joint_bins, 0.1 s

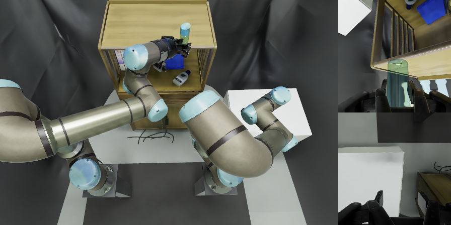R joints 30 -103 142 -136 -80 -58, 325 -502 227, 21 -1 -98, 0 100 -1, 63. L joints 31 -93 112 -173 -75 -7, 498 -122 583, 68 -60 -43, 66 75 0, 38. Camera -138 -41 1168, 46 -1 -89, -2 -100 0

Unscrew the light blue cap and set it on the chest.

127 134 129 121 127 127 185 128 137 130 116 118 133 1
